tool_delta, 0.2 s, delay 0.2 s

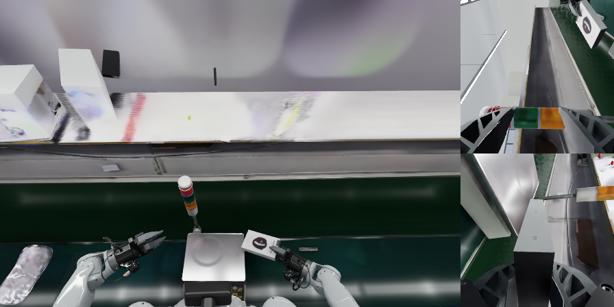R 199 1038 351, -77 27 58, -18 -96 21, 22. L -266 847 335, 87 0 50, 0 100 0, 48. Camera 1235, 0 74 67, 100 -1 0

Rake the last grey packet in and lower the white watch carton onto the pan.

R517487514490509497478 L500500500500500500501
